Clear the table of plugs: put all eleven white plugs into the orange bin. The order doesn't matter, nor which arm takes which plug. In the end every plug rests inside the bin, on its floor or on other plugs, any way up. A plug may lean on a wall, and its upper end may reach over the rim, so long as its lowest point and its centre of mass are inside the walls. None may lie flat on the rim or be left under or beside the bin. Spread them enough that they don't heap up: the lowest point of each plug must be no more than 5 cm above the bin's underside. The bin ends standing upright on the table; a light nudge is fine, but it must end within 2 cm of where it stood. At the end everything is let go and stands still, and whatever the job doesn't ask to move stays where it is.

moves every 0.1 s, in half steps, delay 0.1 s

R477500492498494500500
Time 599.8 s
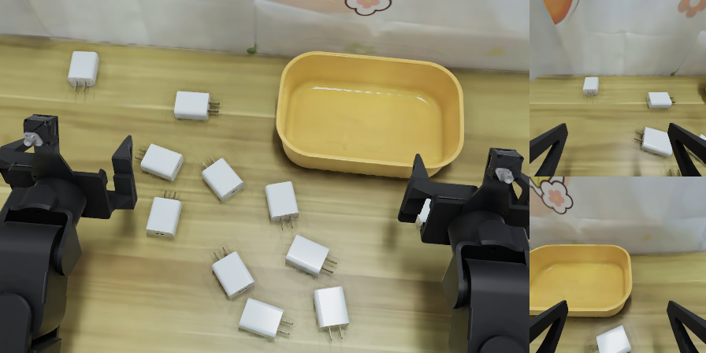C565 R556659327507536593600503491099e557669210 L446660337510538592599499490100e423669222

R456502484494488499500
R410504466484476500489
R379512449476468498489
R364518445474466496488
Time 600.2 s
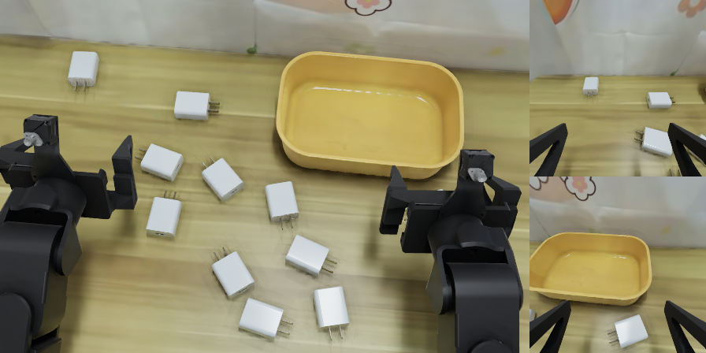C565 R545661324498545589600502502091e557669210 L446660337510538592599499490100e423669222

R366520446474466496494
R368522448472466497490
R370526448469468493493
R369528450471468491489
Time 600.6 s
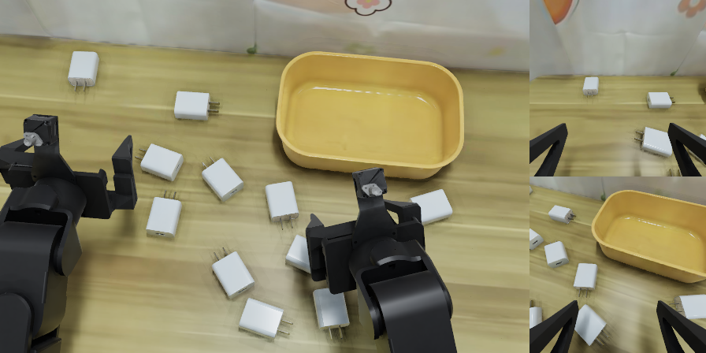C565 R517667312480567571596500527074e551670211 L446660337510538592599499490100e423669222

R369530454471468491493e469504535
R380538459471470489491e476502542
R388546468474468484495
R422542481481480490500
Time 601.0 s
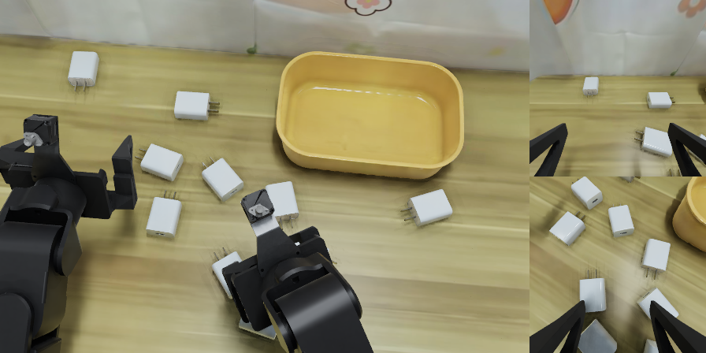C565 R494674302473582551588500547061e545671216 L446660337510538592599499490100e423669222

R451536489485488493500
R484522498493496493500e506498522
R492510505e512498519
R499504506
